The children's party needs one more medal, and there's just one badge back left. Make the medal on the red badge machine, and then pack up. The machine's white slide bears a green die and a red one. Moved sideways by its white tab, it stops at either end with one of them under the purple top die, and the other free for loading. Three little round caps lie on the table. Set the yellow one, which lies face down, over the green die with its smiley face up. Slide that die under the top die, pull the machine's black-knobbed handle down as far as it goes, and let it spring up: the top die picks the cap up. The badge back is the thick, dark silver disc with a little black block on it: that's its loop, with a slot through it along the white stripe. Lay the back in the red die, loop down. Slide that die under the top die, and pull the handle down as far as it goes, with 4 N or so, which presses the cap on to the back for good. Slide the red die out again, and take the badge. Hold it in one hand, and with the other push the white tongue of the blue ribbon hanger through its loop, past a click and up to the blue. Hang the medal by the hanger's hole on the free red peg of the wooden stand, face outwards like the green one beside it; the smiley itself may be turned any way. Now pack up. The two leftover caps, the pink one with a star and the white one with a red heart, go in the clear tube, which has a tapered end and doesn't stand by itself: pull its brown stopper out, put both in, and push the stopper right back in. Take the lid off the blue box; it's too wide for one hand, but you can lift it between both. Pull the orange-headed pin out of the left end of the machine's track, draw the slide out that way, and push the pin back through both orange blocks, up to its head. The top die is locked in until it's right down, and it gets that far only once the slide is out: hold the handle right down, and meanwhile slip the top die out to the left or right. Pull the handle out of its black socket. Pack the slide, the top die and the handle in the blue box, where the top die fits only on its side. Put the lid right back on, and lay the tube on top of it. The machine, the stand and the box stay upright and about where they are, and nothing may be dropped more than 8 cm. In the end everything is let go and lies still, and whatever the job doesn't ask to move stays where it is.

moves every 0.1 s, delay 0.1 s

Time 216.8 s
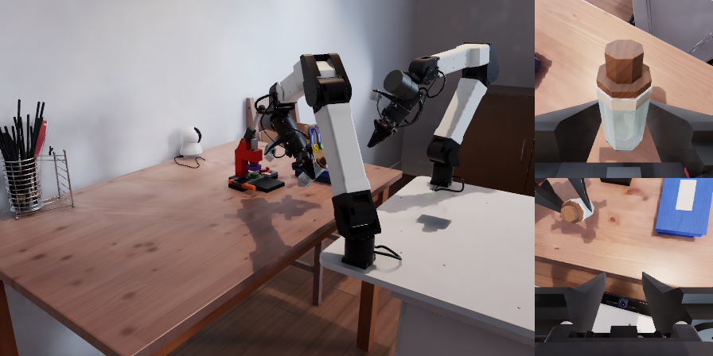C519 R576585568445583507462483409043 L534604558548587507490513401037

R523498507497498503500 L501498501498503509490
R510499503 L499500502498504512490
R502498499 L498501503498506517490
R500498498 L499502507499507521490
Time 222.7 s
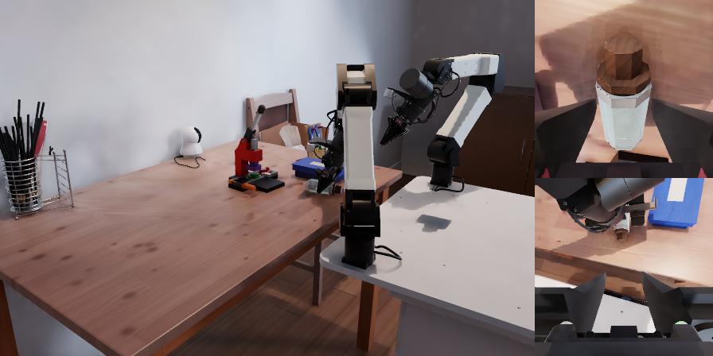C519 R584584570442581503464478409043 L541621576468594514462501408051

L501465500500502499500
L502464502499509497500
L504468503497515496500
L505474504496519495518
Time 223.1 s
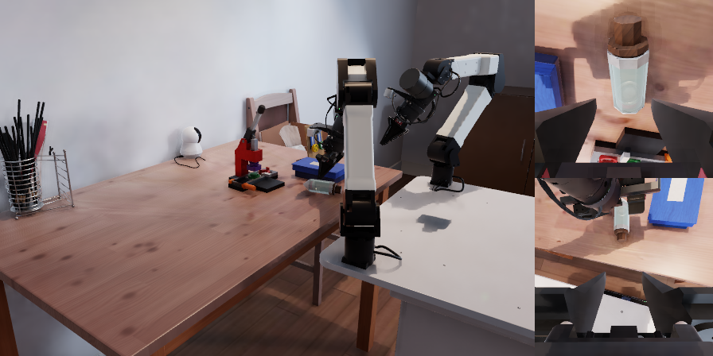C519 R584584570442581503464478409043 L543608578472595516454501411051

L504476505496520496518
R497502508505495496500 L503479506497521496510
R493503516509490492500 L503482506497522496500
R492503521511485489527 L502487506498522496500
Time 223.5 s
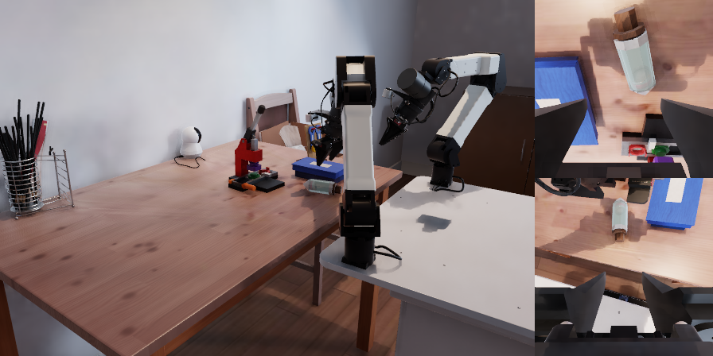C519 R583584572444583504466481408043 L544600580480596518436501423069

R493503521511482488527 L502490507498523496500
R494502521510481488515 L502492508500523496500
R493501520508480489500 L501493508500522496500
R493500521506479489500 L500495509502522497500
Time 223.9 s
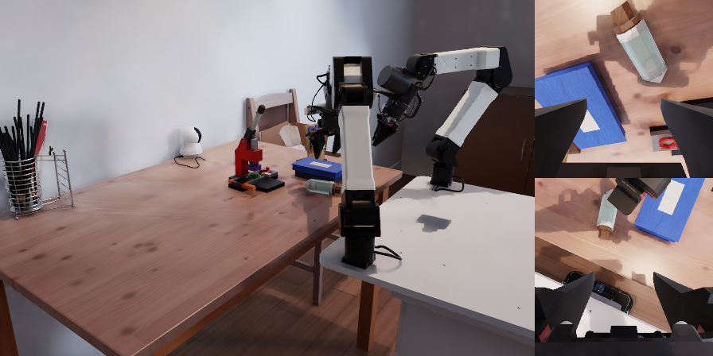C519 R579586580457590505482497402069 L544597583490597520418504443069

R493499522505479489500 L499496509503523497500
R493499522504478490500 L499498510504523497500
R493499522502478491500 L499498511504522497500
R492499522500477492500 L498500512505522498500
